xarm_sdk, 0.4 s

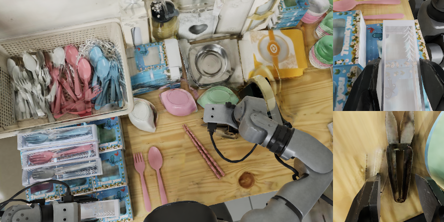R 273 -182 13, 6 12 -99, 95 -31 2, 39. L 112 204 59, -6 -82 -57, -100 9 -3, 42. Camera 106 23 907, 25 -5 -97, -18 -98 0
right.set_servo_cartesian([272.9, -181.9, 13.1, 178.7, -7.9, 72.3])
right.set_gripper_position(414)
left.set_servo_cartesian([112.3, 203.8, 58.6, -177.5, -54.9, -97.4])
left.set_gripper_position(444)

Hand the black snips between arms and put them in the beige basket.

right.set_servo_cartesian([281.6, -178.9, 8.2, 177.0, -8.5, 73.1])
right.set_gripper_position(409)
left.set_servo_cartesian([104.7, 208.3, 45.0, -176.4, -53.8, -98.2])
left.set_gripper_position(0)
